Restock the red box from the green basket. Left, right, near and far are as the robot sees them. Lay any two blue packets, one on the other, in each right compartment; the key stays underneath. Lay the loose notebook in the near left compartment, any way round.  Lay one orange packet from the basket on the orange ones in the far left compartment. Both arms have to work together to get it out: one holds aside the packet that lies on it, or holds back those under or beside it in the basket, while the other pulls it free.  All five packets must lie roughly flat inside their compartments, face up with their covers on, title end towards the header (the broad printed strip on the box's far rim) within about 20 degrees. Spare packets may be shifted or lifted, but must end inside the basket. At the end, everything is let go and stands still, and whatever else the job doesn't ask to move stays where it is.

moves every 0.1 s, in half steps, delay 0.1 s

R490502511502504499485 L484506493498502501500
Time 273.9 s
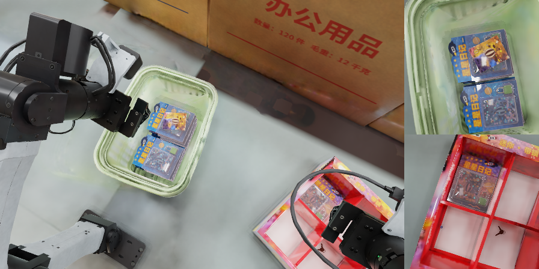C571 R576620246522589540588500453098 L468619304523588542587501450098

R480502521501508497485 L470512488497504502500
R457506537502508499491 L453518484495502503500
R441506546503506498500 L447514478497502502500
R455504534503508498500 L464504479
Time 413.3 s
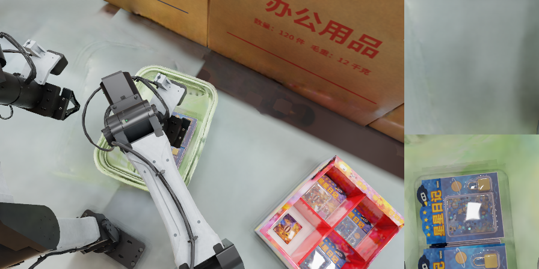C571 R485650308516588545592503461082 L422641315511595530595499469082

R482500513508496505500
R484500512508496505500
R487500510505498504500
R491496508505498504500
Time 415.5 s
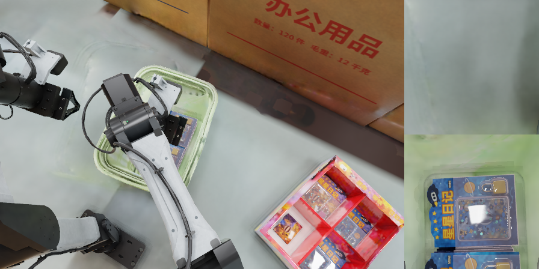C571 R483655311512588546594504467082 L422641315511595530595499469082

R521590527482494492500
R515580529487494494500
R509564532494496497500
R509558534
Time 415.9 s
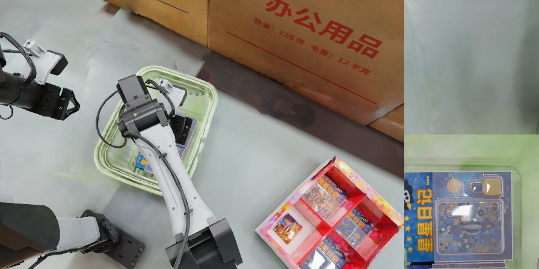C571 R486667313514591538595497470082 L422641315511595530595499469082

R508558533
R508562530
R510568522496504498500
R512574516494504497500
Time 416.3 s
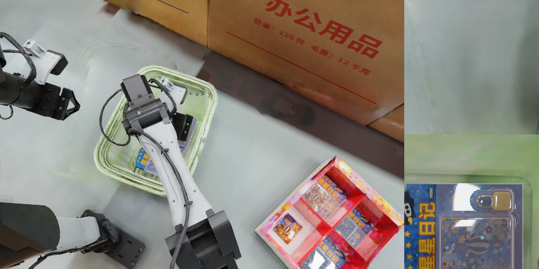C571 R485670317513591540596499471082 L422641315511595530595499469082

R513564511494504497500
R516560507494504497500
R516556507495504499500
R514552508495504499500
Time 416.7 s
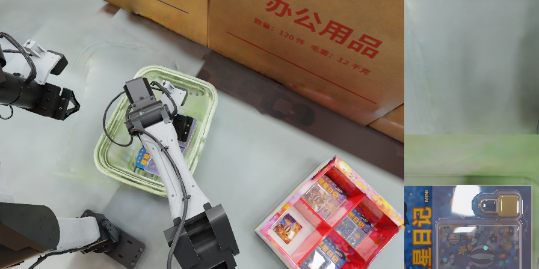C571 R486674317514591539596498471082 L422641315511595530595499469082

R513552506495502499500
R513552506494502497500
R514554504494502497500
R514554501492502495500
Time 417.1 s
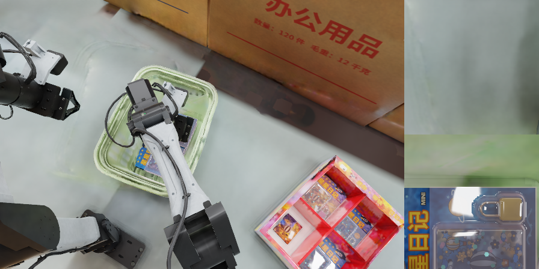C571 R486677318514591540596499471082 L422641315511595530595499469082

R517554497491504496500
R518550499492504495500
R516546500492504495500
R516544500494504497500
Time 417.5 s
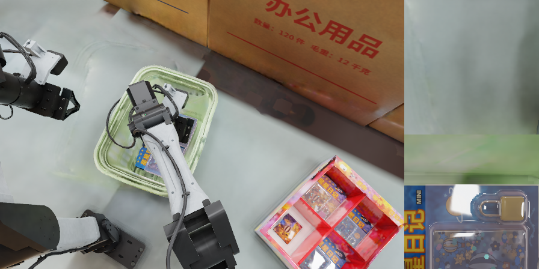C571 R486679317514591539596498471082 L422641315511595530595499469082

R515540503494504497500
R515540503494504497500
R515538503494504497500
R513532502494502497500
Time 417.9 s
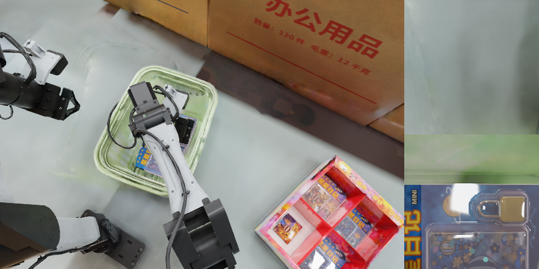C571 R487681317515591538595497470082 L422641315511595530595499469082

R507518500
hold
hold
hold
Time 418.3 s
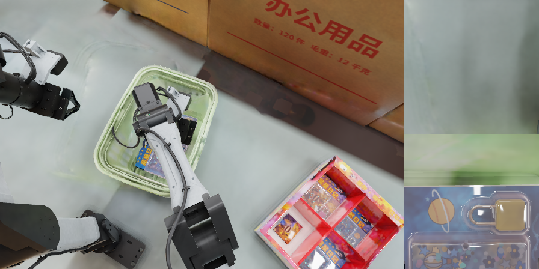C571 R488684317516592536595496470082 L422641315511595530595499469082

R500500500500500500473
R500500500500500500473
R502502499499500498486
R502500499499500498489
